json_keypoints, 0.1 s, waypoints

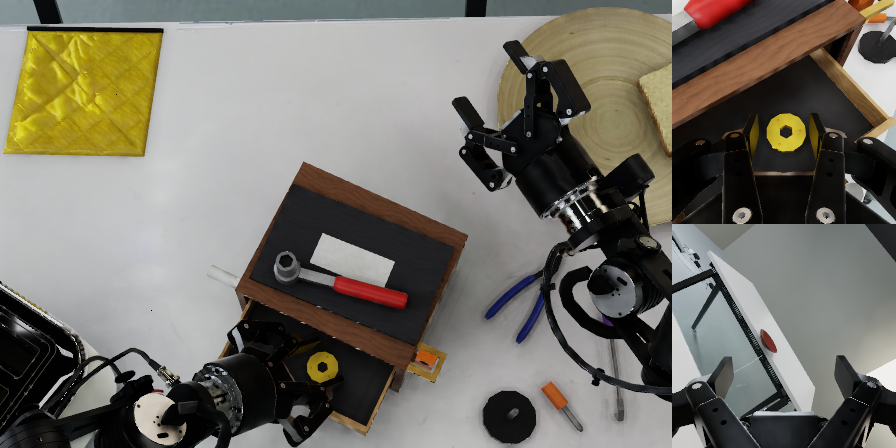R 589 -161 246, 88 48 1, 26 -50 83, 87. L 323 14 88, 35 -62 -71, -87 -49 -1, 47. Camera 101 5 1175, 33 -1 -94, -3 -100 0
{"right": {"points": [484.1, -218.4, 244.4, 575.6, -134.3, 201.6, 603.2, -187.6, 290.6]}, "left": {"points": [280.9, 88.0, 172.3, 293.3, -2.3, 87.3, 351.7, 30.1, 87.7]}}

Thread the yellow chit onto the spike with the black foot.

{"left": {"points": [278.7, 87.9, 171.5, 310.5, 8.3, 86.8, 330.8, 19.6, 87.0]}}
